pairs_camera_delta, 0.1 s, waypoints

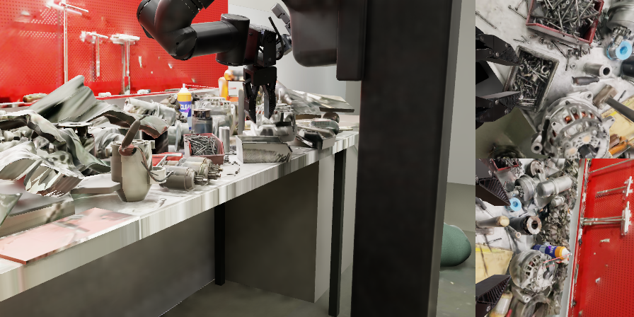R 54 -319 1715, -77 51 39, 33 -21 92, 103. L 66 -123 1443, 2 86 51, 86 -28 43, 44. Camera 289, 0 -98 -19

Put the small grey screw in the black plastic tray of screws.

done
